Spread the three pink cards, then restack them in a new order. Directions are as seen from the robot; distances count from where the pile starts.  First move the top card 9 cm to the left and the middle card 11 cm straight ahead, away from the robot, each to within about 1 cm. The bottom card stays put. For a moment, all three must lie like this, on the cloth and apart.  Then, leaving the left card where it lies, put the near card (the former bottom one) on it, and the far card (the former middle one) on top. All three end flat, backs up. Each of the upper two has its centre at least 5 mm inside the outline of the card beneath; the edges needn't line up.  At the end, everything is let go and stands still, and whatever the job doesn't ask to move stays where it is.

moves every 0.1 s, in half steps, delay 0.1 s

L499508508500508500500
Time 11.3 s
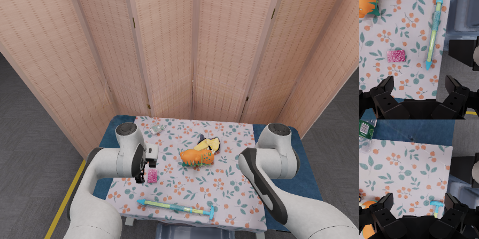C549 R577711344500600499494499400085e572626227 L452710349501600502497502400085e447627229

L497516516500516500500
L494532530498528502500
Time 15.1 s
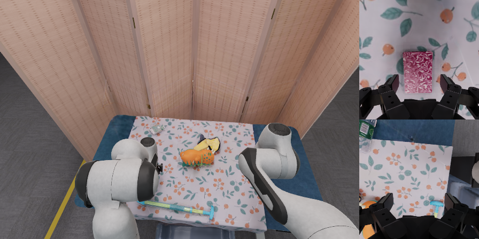C549 R577711344500600499494499400085e572626227 L449777379492600499400492497069e453628304

L500534502
L500514504
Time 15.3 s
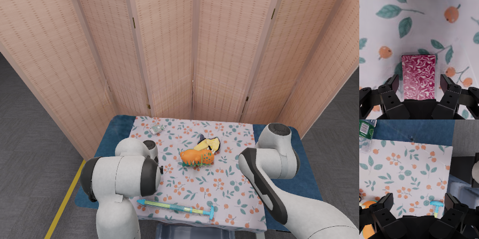C549 R577711344500600499494499400085e572626227 L449782378492600499400492497069e454630308

L498508502
L498502502500500498477
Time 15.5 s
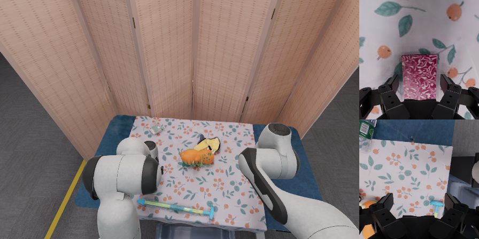C549 R577711344500600499494499400085e572626227 L450783379492600499400492497069e454631309

L498500502500500498477
L498502500500500500481
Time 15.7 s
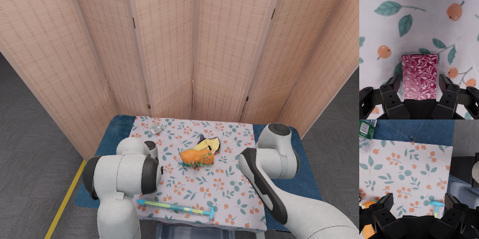C549 R577711344500600499494499400085e572626227 L450783379493600499400493497060e454631309

L494504498500500502491
L496498498500500502494
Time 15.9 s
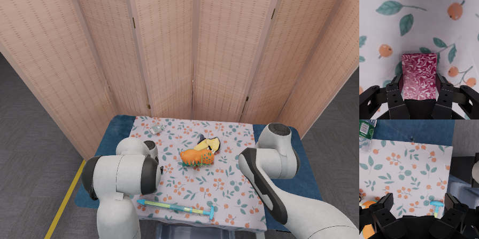C549 R577711344500600499494499400085e572626227 L450783379493600500400493497052e454631309

L496492498500500500494
L488480499500500500494
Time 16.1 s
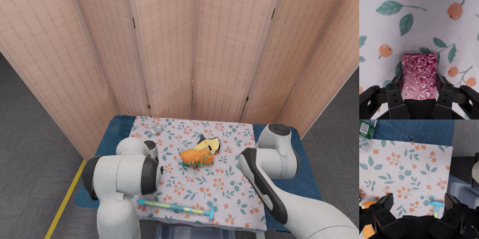C549 R577711344500600499494499400085e572626227 L450783379493600500400493497052e454630309

L482470499
L484478497
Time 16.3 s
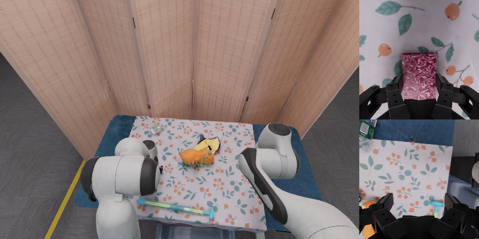C549 R577711344500600499494499400085e572626227 L448780379493600500400493496052e453629307

L494492496
L500502496
